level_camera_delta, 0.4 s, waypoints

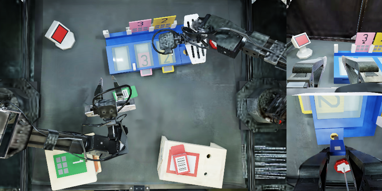R 178 759 206, 0 100 2, -14 -2 99, 25. L -100 703 81, -15 25 96, 99 0 15, 29. Camera 853, 2 100 5, 100 -2 0

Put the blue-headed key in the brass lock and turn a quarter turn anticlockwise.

R503515497498500497488 L500500500500500500499
